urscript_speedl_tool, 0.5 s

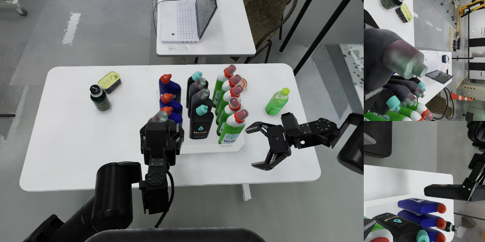R 212 637 247, -84 55 -2, -3 -1 100, 104. L -40 567 283, 2 42 91, 100 0 -2, 77. Camera 851, 2 88 47, 100 -2 0

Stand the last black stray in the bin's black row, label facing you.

speedl(in_tool([0.000, 0.000, 0.000, 0.00, 0.00, 0.00]), a=5) # right
rq_move(7) # right
speedl(in_tool([0.018, 0.110, 0.027, -0.07, 0.01, 0.04]), a=5) # left
rq_move(170) # left
